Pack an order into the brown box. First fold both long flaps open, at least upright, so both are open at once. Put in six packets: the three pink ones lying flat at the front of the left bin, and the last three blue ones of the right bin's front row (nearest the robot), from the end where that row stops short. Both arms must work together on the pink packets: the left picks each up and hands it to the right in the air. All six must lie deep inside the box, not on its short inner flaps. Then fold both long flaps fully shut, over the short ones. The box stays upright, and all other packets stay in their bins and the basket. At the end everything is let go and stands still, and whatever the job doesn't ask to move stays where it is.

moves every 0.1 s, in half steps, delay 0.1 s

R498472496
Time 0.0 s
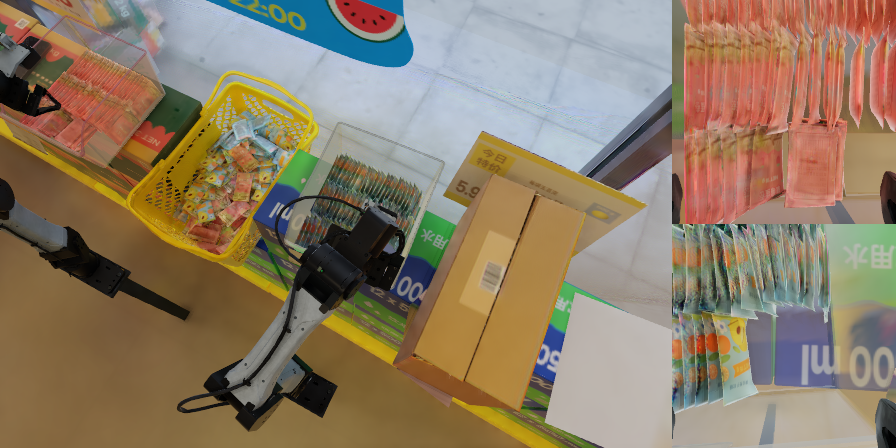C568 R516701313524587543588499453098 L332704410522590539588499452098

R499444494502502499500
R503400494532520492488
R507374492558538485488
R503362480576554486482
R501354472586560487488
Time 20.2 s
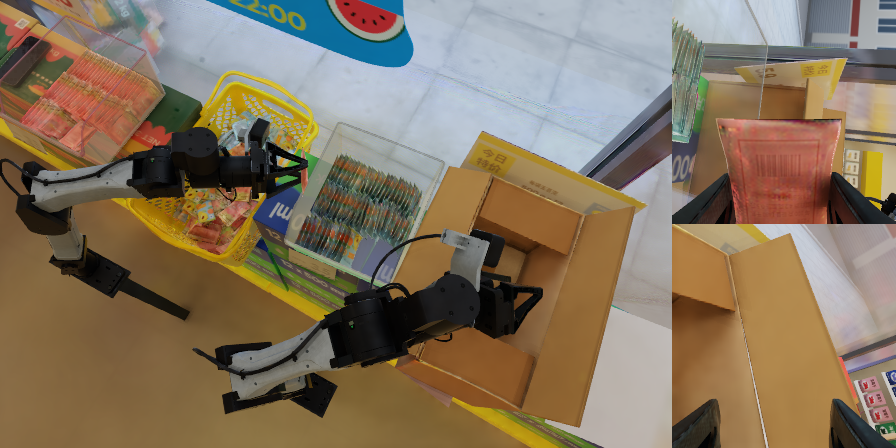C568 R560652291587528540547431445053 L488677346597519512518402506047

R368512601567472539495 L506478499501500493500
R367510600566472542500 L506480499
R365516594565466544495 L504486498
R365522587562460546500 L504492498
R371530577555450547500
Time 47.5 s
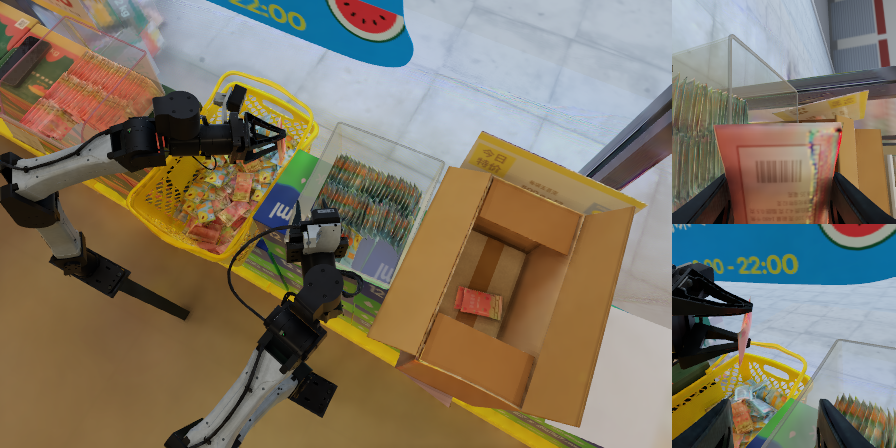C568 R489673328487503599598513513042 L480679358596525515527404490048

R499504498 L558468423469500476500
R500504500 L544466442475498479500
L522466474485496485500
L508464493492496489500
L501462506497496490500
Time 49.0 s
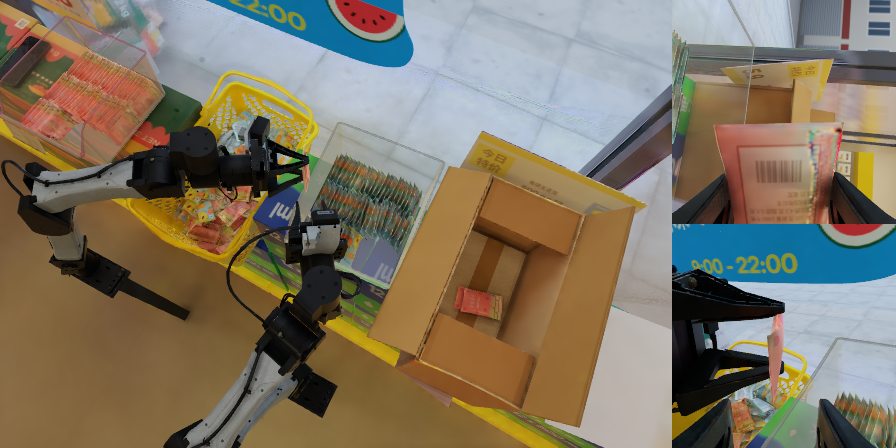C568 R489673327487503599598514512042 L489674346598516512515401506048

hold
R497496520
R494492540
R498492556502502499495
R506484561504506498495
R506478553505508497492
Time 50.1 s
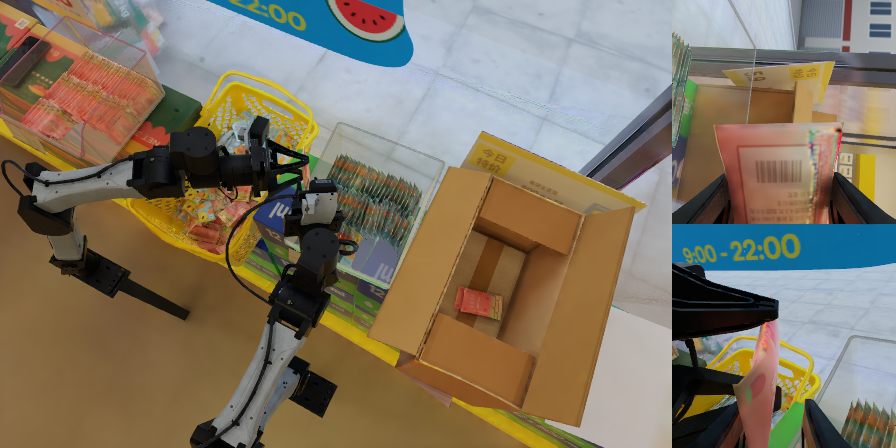C568 R487678341486508599598517513026 L489675346598516513516401505048

R504462498509502495492
R502462499509502495492
R502470499509500495492
R502484499505500497492
R500496500500500500493
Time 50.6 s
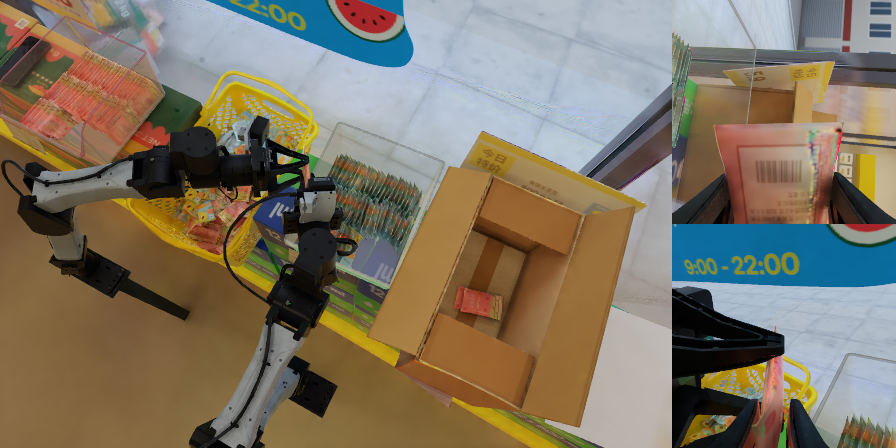C568 R487674341487504599598514513013 L489675346598516513516401505048

R500498500500500500494
R503498501500502500495
R504500500500502500495
R504500500500502500495
R503500501499502498495
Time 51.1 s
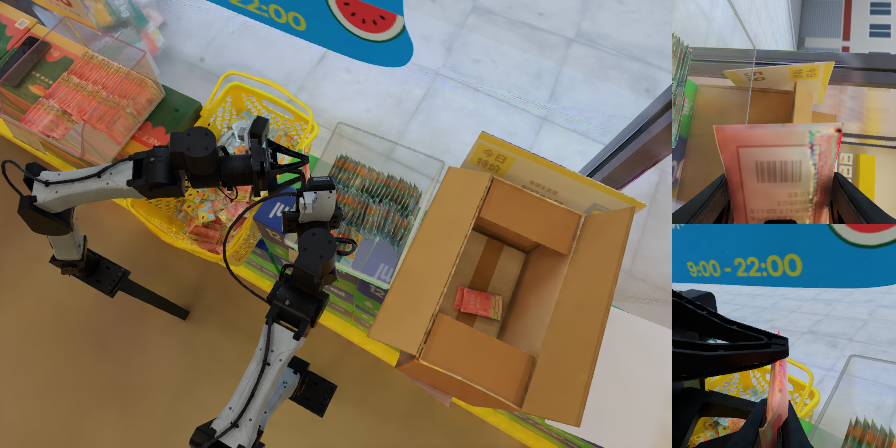C568 R487673341486504599598516513006 L489675346598516513516401505049

R503500501501502497495
R503500501501502497495
R503502501501502497506 L499500498500502500526
L499500498500502500526
R530500497 L471498497500502500514
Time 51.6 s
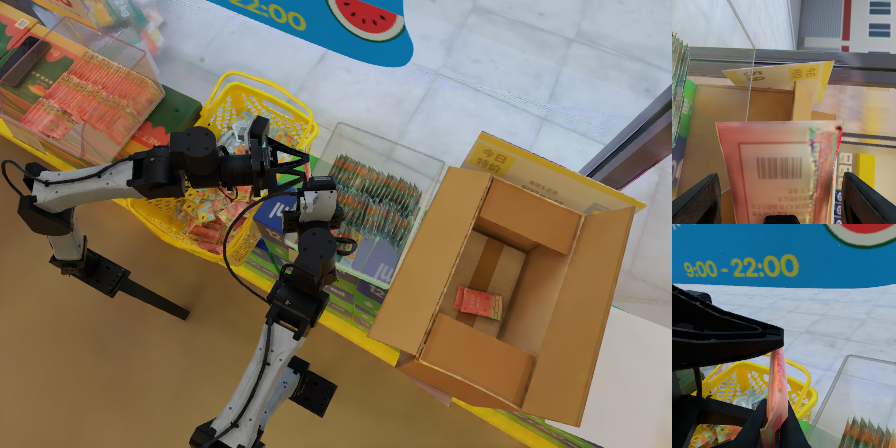C568 R488673341488504599598514511006 L489675346598516513516401505073

R557498496 L443494495
R588486477494510497500 L399482528519496510508
R597472461489520492500 L367456561537492514508
R584450436486538483500 L351442595558490519514
R571438425482552476500 L351448620570488523510
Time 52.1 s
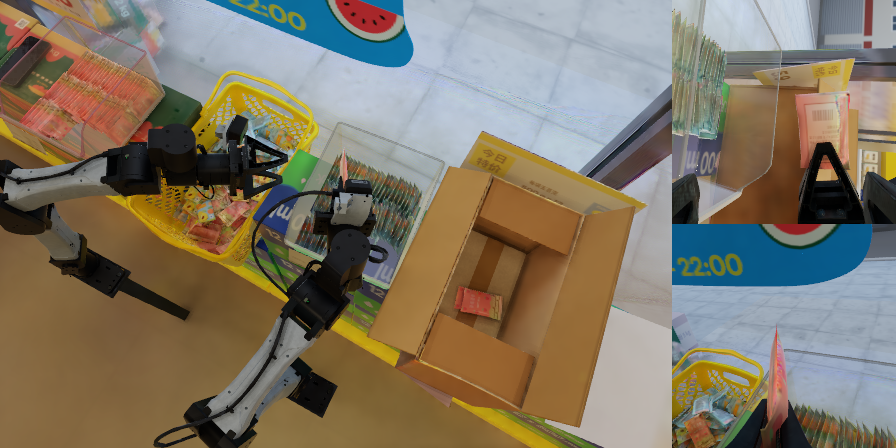C568 R508670335508514599599512490006 L468673354595526519528405490089

R572436420478564471500 L354472616575492534510
R586434412476574468500 L356490604578496542506
R604444402471578468500 L349496587576500547500
R616460396465582473500 L342494574575504550500
R625476386457580480500 L334492559574508553500
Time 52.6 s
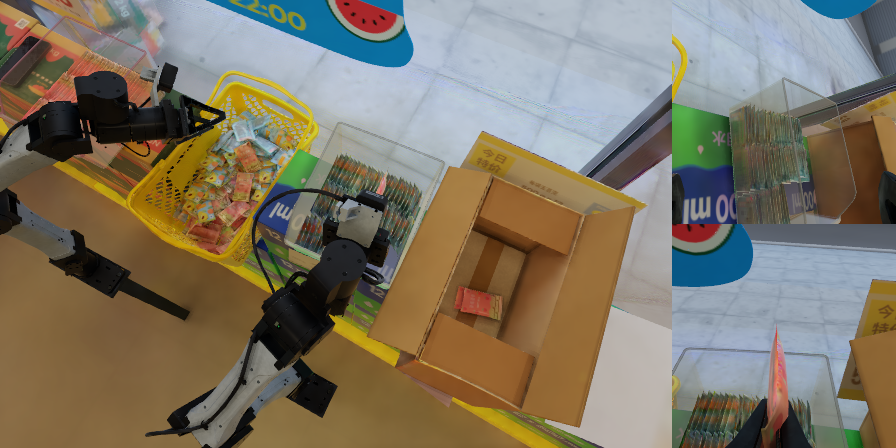C568 R521657318550523583586491450006 L440671373584541535553427457096

R631488381452576487500 L332492546573510554500
R633500375451570493500 L331498528567514557500
R627506374448562496500 L329504516565518560500
R625520386448546501500 L348508505556518556500
R623524399449532503500 L365508499551518552500
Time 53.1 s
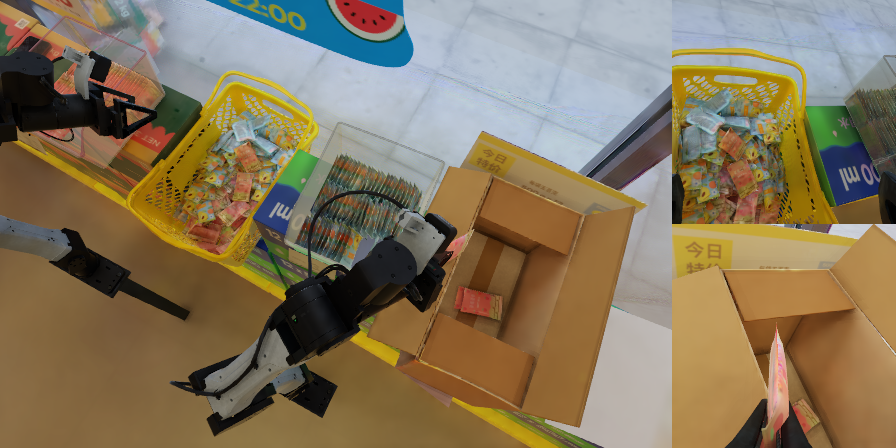C568 R549657294581543539555466423006 L403672379568555549570472434096

R620548439455502509500 L401510497539516542500
R616568475459476513500 L424512498531514536500
R595588507466464521500 L458514502518510524500
R573596529473460526500 L481514503509506513500
R545598537480468529500 L493512504504502507500
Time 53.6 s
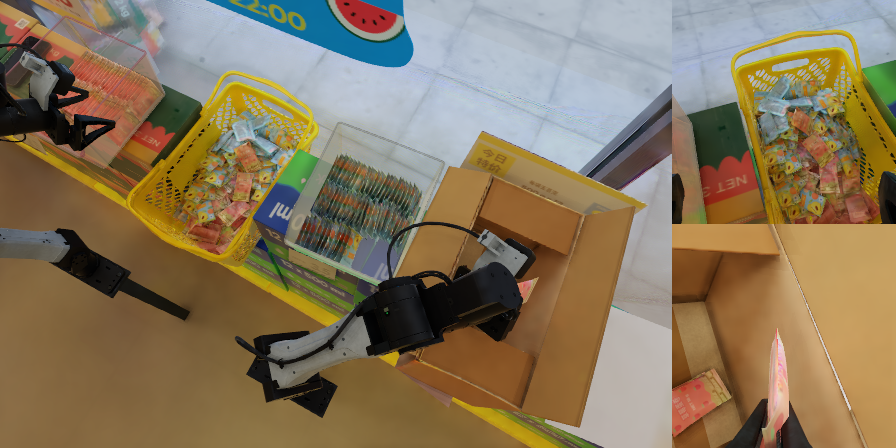C568 R573671285575561526561451437006 L388672378561558554567499425096

R533598532482476530500 L493510504
R517602518476486531500 L493508504
R507608510469490535500 L493508504
R497612499467498536500 L495506503
R495612496469502535500 L496502502
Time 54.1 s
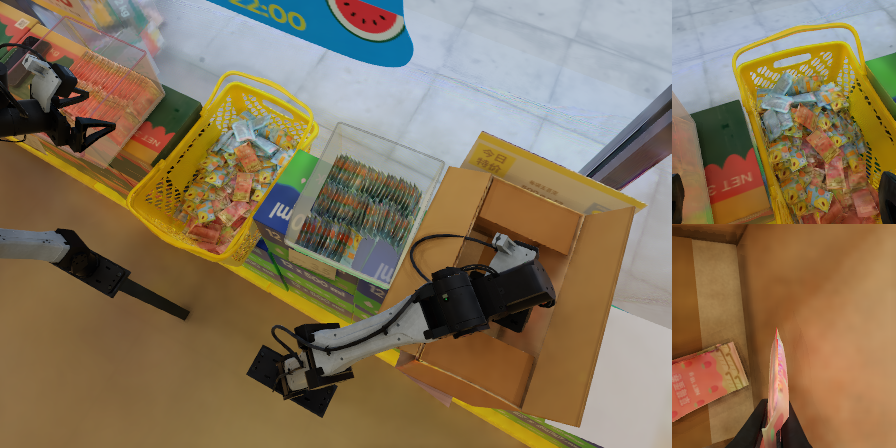C568 R578693287556581516576457452006 L388673379560559554566500425096

R494598497480506529500
R495592503489506526500
R495566507496504518500
R496542509500504513500
R494524510503502510500
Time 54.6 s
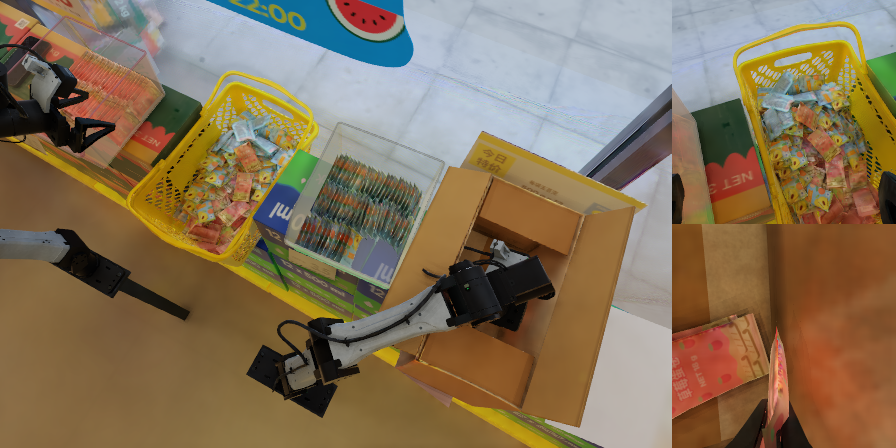C568 R578703286548587508580460455006 L388673378560559554566500425096

R494520510504502507500
R495520512504502507500
R492520511505502509500
R494516510504502507500
R495516507503502505500
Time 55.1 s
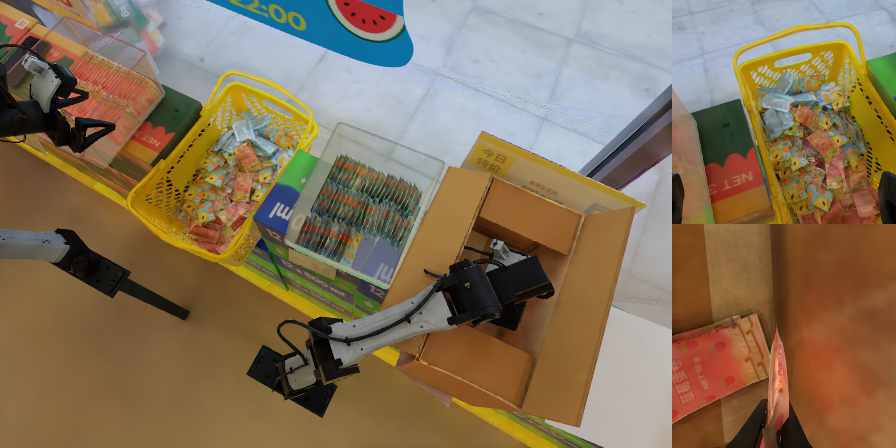C568 R578704286548588508579461454006 L388673379560559554566500425096

R497514506
R497506504
R501496502
R501496502
hold
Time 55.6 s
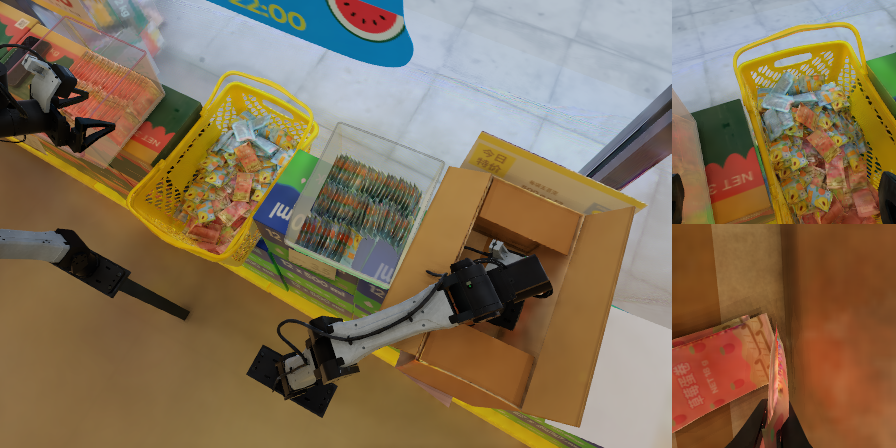C568 R577706287545589508580463453006 L388673379560559554566500425096

hold
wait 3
R500498500500500500529
R500496500500500500529
R500496500500500500517
R502496499
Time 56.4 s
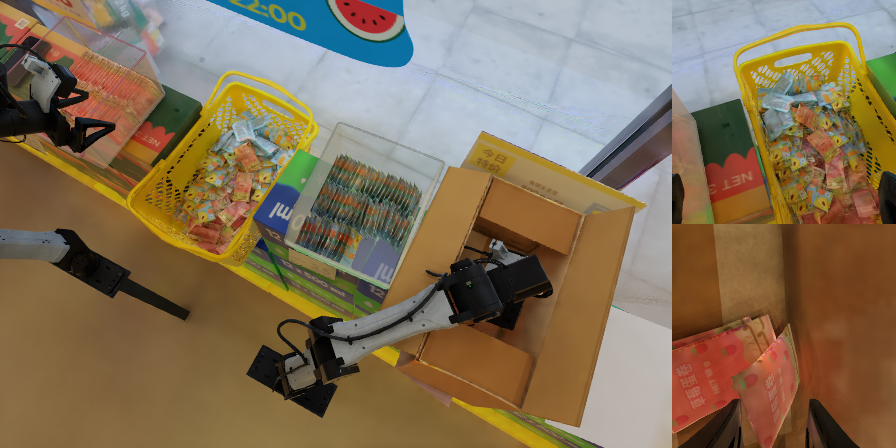C568 R577706287546589508580463453033 L388673379560559554567500425096

R499472498501496493500
R497446495502494487500
R499408503516492475500
R504386511529490466500
R493378508537492464500
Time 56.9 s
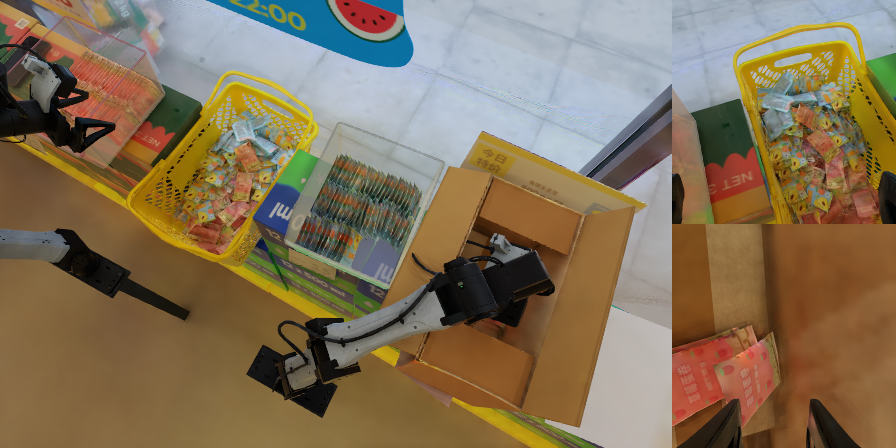C568 R578695289555582516577458452033 L388673379560559554567500425096

R480364497540498460500
R453354485537504459500
R435350476533510459500
R404366475534524466500
R386388478535536472500
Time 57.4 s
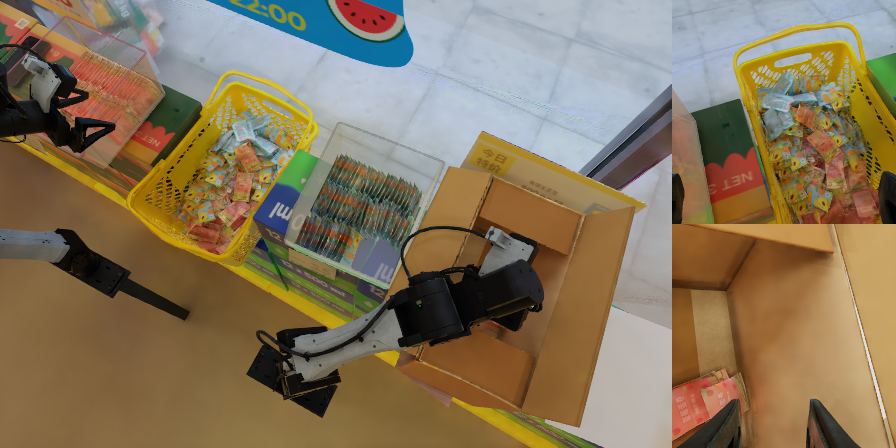C568 R569667288576557531562451438033 L388673379560559554567500425096

R371420502541530482500
R369440528546518489500
R380470556548496497500
R392490577548480501500
R397504590548468504500
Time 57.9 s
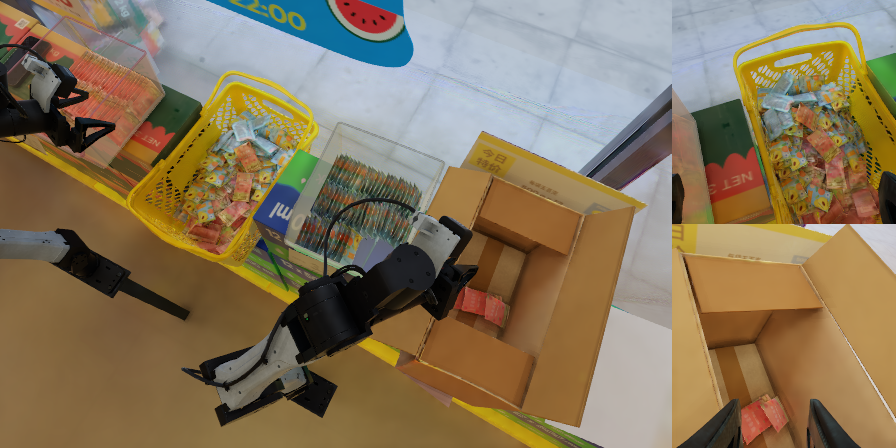C568 R545654298580538546559463428033 L388673379560559554567500425096

R394508599547460506500
R394538594529462520500
R397564590513466532500
R416596571489478542500
R430618552469488547500
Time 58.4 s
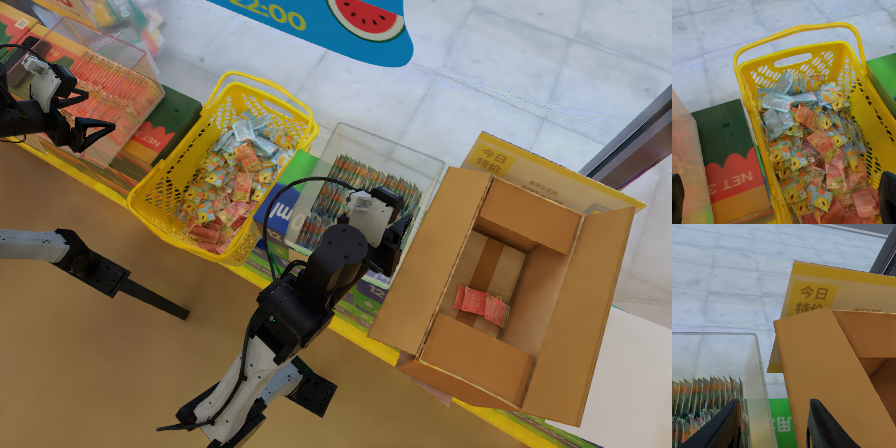C568 R522661319557537574582483445033 L388673379560559554567500425096

R452604529464498538500
R464574517469502526500
R472540504478506514500
R477522496484506509500
R475546496475504513500
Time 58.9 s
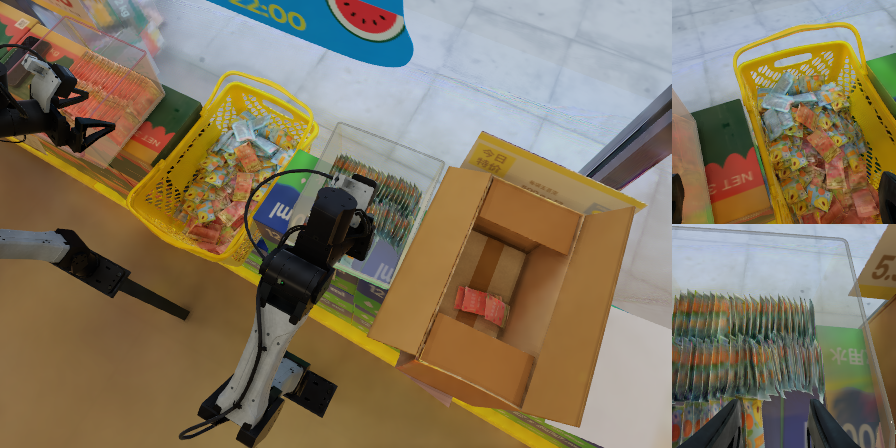C568 R511680325541566563588490454033 L388673379560559554567500425096

R468576499461500521500
R474610503448498530509
R486626508444496535509
R490624507447496536509
R489622506449494537506
